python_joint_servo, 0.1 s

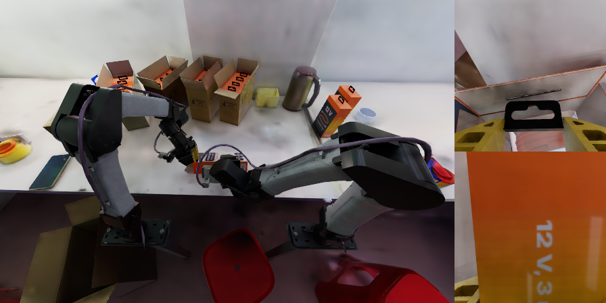R joints 70 99 42 12 40 -47, 232 19 67, 80 29 -53, 55 1 83, 49. L joints -15 110 73 -68 35 -107, 253 142 63, -35 -49 -80, 91 0 -41, 42. Camera -105 5 579, 62 1 -78, 2 -100 0
right.servo_j([1.229, 1.722, 0.736, 0.211, 0.706, -0.820])
right.gripper.move(0.049)
left.servo_j([-0.270, 1.919, 1.275, -1.185, 0.604, -1.872])
left.gripper.move(0.042)

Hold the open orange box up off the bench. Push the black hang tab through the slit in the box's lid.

right.gripper.move(0.004)
left.servo_j([-0.274, 1.921, 1.251, -1.176, 0.615, -1.881])
left.gripper.move(0.035)
